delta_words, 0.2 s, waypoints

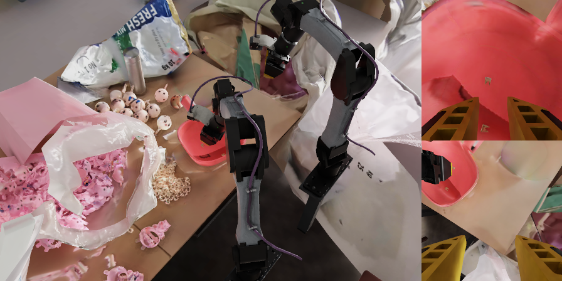R 183 903 974, -41 91 -2, 15 9 98, 54. L -9 1073 832, -35 91 21, 42 -4 91, 27. Camera 1137, 0 80 60, 100 0 0

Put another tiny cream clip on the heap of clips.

R tipaway 0 L left 6 down 11 near 3 tipnear 2 tipleft 2 open 1
